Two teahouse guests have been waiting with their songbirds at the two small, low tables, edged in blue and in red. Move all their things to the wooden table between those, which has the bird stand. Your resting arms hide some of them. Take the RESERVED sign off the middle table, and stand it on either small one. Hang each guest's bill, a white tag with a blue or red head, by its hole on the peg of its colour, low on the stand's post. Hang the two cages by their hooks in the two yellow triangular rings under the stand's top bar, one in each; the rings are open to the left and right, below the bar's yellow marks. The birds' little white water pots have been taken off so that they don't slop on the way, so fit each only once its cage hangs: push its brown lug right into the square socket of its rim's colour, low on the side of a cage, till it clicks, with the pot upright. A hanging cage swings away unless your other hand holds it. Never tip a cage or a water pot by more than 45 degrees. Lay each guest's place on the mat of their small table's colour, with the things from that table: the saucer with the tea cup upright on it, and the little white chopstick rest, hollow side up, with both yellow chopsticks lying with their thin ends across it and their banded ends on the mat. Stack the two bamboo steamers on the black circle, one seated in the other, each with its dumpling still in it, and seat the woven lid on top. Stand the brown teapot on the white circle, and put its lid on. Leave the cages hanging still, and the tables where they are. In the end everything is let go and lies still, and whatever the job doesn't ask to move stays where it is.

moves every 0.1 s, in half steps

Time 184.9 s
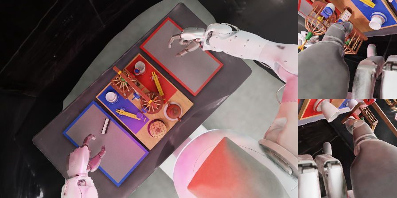C585 R535715326439564454560499420044e635652289 L448689214529591531427499568045e480636106

hold
hold
hold
hold
hold
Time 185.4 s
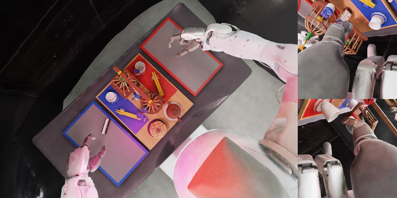C585 R535715326439564454560499420044e635652289 L448689214528591531427499568045e480636106

hold
hold
hold
hold
hold
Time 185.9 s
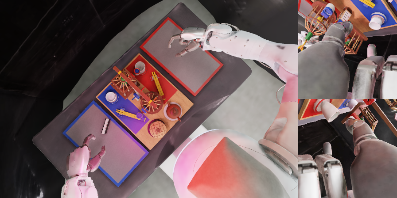C585 R535715326439564454560499420045e635652289 L448689214528591531427499568045e480636106

done
